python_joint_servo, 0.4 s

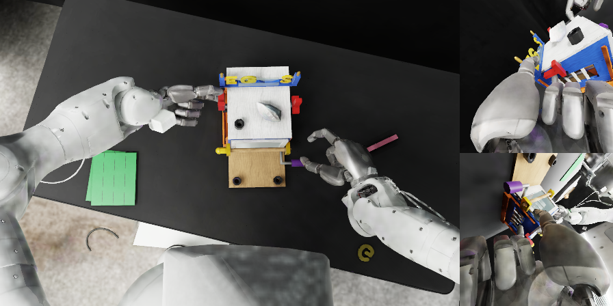R joints 100 -44 -57 93 -44 -44 11, 430 -105 108, 8 72 -69, -99 14 3, 40, tips -49 -71 199, -46 -120 200, -24 -78 96, -5 -82 91, 16 -87 80. L joints 72 -44 -11 69 29 9 -22, 495 137 150, 22 -98 0, 0 0 -100, 49, tips -50 66 199, -48 125 199, -25 77 99, -5 79 94, 14 83 85. Camera 245 48 1012, 15 4 -99, 24 -97 0
right.servo_j([1.747, -0.761, -0.992, 1.626, -0.773, -0.761, 0.199])
right.gripper.move(0.040)
right.move_thumb(-0.049, -0.071, 0.199)
right.move_index(-0.046, -0.120, 0.200)
right.move_middle(-0.024, -0.078, 0.096)
right.move_ring(-0.005, -0.082, 0.091)
right.move_little(0.016, -0.087, 0.080)
left.servo_j([1.263, -0.762, -0.191, 1.199, 0.502, 0.166, -0.378])
left.gripper.move(0.049)
left.move_thumb(-0.050, 0.066, 0.199)
left.move_index(-0.048, 0.125, 0.199)
left.move_middle(-0.025, 0.077, 0.099)
left.move_ring(-0.005, 0.079, 0.094)
left.move_little(0.014, 0.083, 0.085)

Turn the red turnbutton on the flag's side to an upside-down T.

right.gripper.move(0.042)
right.move_thumb(-0.049, -0.072, 0.199)
right.move_index(-0.046, -0.119, 0.199)
left.servo_j([1.327, -0.773, -0.250, 1.220, 0.548, 0.163, -0.378])
left.gripper.move(0.052)
left.move_thumb(-0.049, 0.067, 0.199)
